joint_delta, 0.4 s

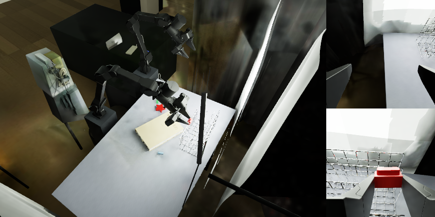R joints 13 111 93 -15 8 2, 557 -148 214, 84 4 -53, 8 -100 5, 27. L joints 1 70 75 -44 1 1, 352 255 291, 78 0 -63, 0 -100 0, 86. Camera 787 -735 1033, -35 54 -76, 84 53 0

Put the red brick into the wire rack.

R497524461608503499473
